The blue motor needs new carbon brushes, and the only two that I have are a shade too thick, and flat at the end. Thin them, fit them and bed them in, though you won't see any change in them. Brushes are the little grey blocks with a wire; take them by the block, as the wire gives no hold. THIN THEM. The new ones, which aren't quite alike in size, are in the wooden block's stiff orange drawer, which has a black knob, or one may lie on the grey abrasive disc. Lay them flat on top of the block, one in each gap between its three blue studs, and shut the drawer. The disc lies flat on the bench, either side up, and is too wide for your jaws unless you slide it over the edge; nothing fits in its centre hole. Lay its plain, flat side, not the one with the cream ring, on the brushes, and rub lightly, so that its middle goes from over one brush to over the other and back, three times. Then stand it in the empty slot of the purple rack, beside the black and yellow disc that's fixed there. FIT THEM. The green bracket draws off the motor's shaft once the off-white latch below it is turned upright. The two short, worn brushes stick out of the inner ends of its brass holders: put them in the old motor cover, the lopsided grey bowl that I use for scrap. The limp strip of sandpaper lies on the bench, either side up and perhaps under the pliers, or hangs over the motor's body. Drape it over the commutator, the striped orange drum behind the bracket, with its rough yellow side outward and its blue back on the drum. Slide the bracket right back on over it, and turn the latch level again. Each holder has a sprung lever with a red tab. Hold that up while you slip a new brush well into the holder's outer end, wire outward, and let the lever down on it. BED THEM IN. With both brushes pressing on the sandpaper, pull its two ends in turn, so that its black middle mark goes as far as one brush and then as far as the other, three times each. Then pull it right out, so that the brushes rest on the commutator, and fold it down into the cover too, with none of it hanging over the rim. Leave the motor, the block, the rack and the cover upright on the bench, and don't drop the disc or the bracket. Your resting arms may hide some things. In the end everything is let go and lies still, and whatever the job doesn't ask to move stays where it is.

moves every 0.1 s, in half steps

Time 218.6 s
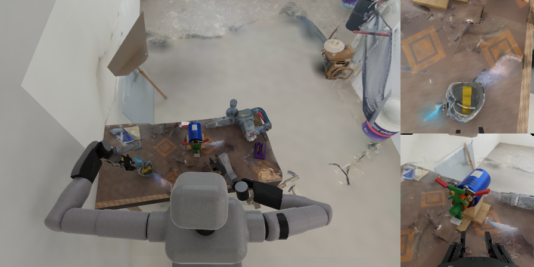C559 R509774377453537580586499551030e614734295 L395786369529595509533499406028e372701286

L442462491
L478486501
hold
hold
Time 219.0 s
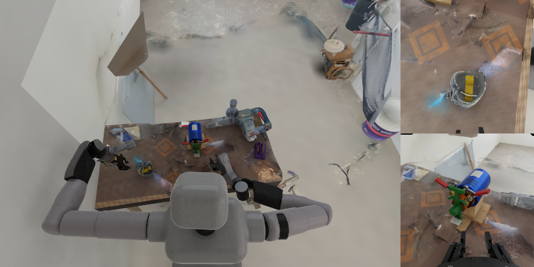C559 R509774377453537580586499551030e614734295 L389783369528595510535500406028e372699283

hold
hold
hold
hold
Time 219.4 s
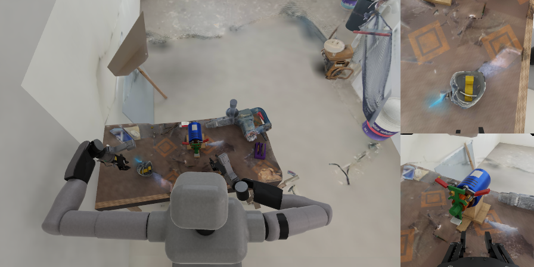C559 R509774377453537580586499551030e614734295 L390783369528595510535500406028e372699283

hold
hold
hold
hold
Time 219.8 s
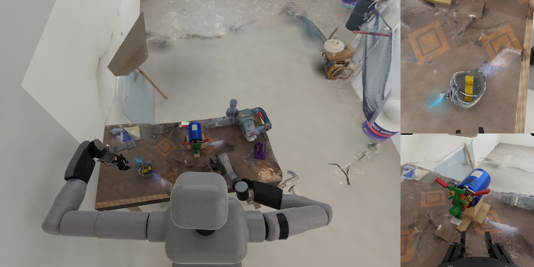C559 R509774377453537580586499551030e614734295 L390783369528595510534500406028e372699283

hold
hold
hold
hold
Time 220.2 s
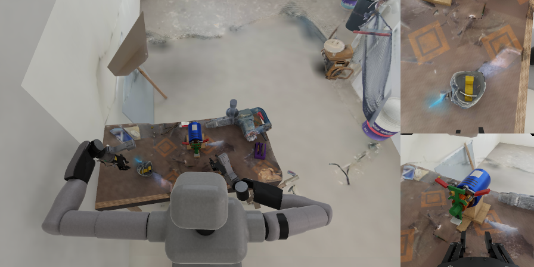C559 R509774377453537580586499551030e614734295 L390783369528595510534500406028e372699283

done
